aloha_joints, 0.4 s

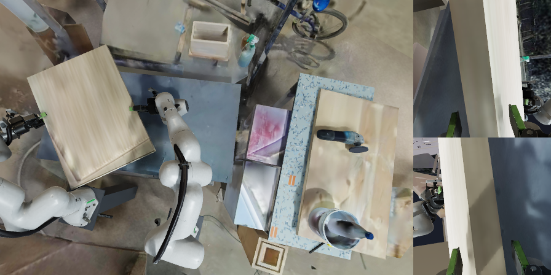R joints -3 65 33 -82 57 123 -49, 585 156 56, -23 93 -27, 20 -23 -95, 57. L joints 53 42 13 -112 -75 93 71, 417 652 56, 73 -61 -30, 20 -24 95, 57. Camera 368 -353 1287, 13 3 -99, 25 -97 0
[0.920, 0.740, 0.234, -1.958, -1.311, 1.619, 1.237, 0.65, -0.061, 1.131, 0.574, -1.439, 0.998, 2.155, -0.861, 0.66]

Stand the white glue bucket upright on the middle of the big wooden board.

[0.933, 0.749, 0.245, -1.939, -1.297, 1.603, 1.234, 0.65, -0.067, 1.137, 0.563, -1.416, 0.986, 2.134, -0.850, 0.64]
